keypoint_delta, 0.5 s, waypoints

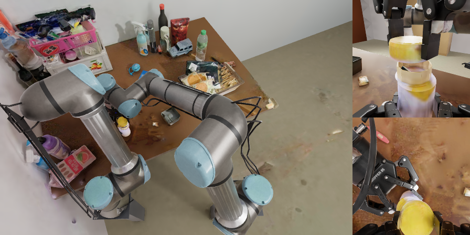R -270 925 502, 0 100 0, 98 0 18, 53. L -282 1011 500, 76 37 -53, -57 0 -82, 52. Camera 1055, 0 87 49, 100 0 0

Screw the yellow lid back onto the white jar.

R497502498540500504460500491 L500500500523500532477500468
